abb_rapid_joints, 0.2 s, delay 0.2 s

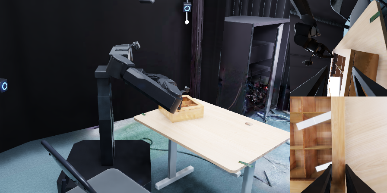R joints -65 32 93 -128 -64 -77 69, 474 -94 96, 33 13 -93, 33 -94 -1, 23. L joints 6 -46 -20 111 -48 -24 68, 389 144 117, -13 -98 -17, -24 20 -95, 45. Torso joints 180. Base. Camera 254 -1773 785, 0 94 -34, 100 -1 0
T_ROB_R: MoveAbsJ [-64.7,32.2,92.6,-127.6,-63.8,-76.6,68.7], vmax, fine, tool0;
T_ROB_R: g_MoveTo 23.2;
T_ROB_L: MoveAbsJ [5.7,-46.3,-20.2,111.4,-48.0,-23.8,67.9], vmax, fine, tool0;
T_ROB_L: g_MoveTo 44.5;
Set_torso [180.0];
Set_base [0.0,0.0,0.0];

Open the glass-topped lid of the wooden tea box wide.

T_ROB_R: MoveAbsJ [-66.3,34.9,90.6,-123.9,-68.3,-61.4,69.8], vmax, fine, tool0;
T_ROB_R: g_MoveTo 0.0;
T_ROB_L: MoveAbsJ [1.6,-45.8,-18.5,116.3,-47.8,-26.2,57.7], vmax, fine, tool0;
T_ROB_L: g_MoveTo 44.3;
